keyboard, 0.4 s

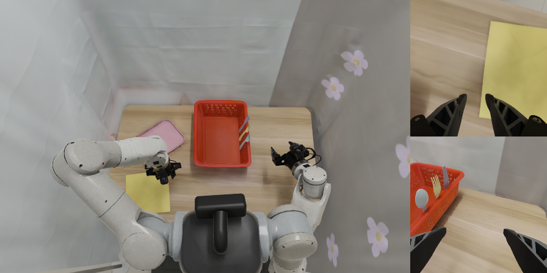R 320 1072 407, -25 56 79, 95 -1 30, 82. L -177 1158 298, 6 98 -17, -97 2 -23, 27. Camera 1228, -1 92 39, 100 1 0

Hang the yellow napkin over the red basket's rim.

L> a10 f12 s15 k4 e6
